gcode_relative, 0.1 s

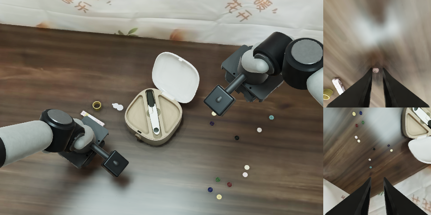R 493 -90 205, 0 0 -100, 64 77 0, 22. L 392 235 12, 0 1 -100, -88 48 0, 18. Camera 21 21 1118, 42 5 -91, 12 -99 0

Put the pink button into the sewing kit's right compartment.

T1 G91 G1 X0.0 Y0.0 Z0.0 A0.0 B0.0 C0.0 S22.2
T2 G91 G1 X0.4 Y1.5 Z1.0 A0.1 B-0.1 C0.3 S4.9
